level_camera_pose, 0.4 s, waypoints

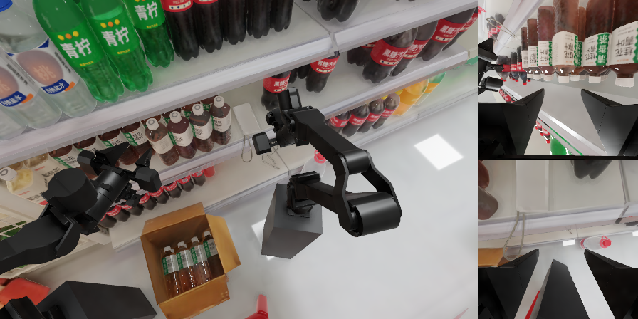R 121 652 446, -12 91 40, 95 0 30, 74. L -255 487 316, 27 18 95, -96 -3 28, 60. Camera 1083, -1 86 50, 100 1 0
R530663362488591540595500530074 L436622329527518595404497528060

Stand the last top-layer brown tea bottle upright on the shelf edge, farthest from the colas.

done
